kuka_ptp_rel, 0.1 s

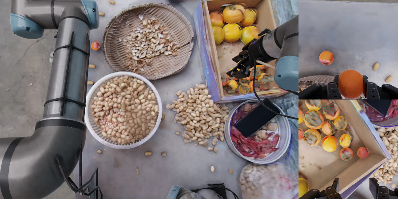R joints 58 -79 99 -102 -81 -87, 524 -338 178, -4 21 -98, -81 56 15, 59. L joints 85 -44 63 -111 -115 85, 782 161 107, 0 -42 -91, 100 -1 0, 43. Camera 354 39 884, 13 -9 -99, -13 -99 7

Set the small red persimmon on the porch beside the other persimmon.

R: PTP_REL {A1 -0.03, A2 0.99, A3 1.36, A4 -2.53, A5 0.00, A6 0.02}
L: PTP_REL {A1 0.00, A2 0.48, A3 0.42, A4 -0.91, A5 -0.05, A6 0.01}
L: GRIP(3.2)
